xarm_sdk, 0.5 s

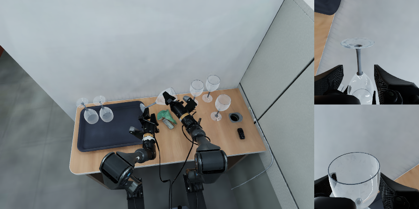R 381 -74 242, 92 39 -5, 14 -46 -88, 75. L 322 35 194, 99 -11 -6, 10 49 87, 55. Camera -173 26 1047, 54 -4 -84, -11 -99 -3
right.set_servo_cartesian([380.8, -73.8, 242.1, -93.4, -28.3, -65.4])
right.set_gripper_position(645)
left.set_servo_cartesian([322.3, 35.3, 194.1, 93.6, 29.8, 85.3])
left.set_gripper_position(470)

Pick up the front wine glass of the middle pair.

right.set_servo_cartesian([380.6, -73.8, 241.6, -93.4, -28.3, -65.4])
right.set_gripper_position(553)
left.set_servo_cartesian([377.1, 27.2, 188.5, 93.0, 29.0, 83.9])
left.set_gripper_position(345)
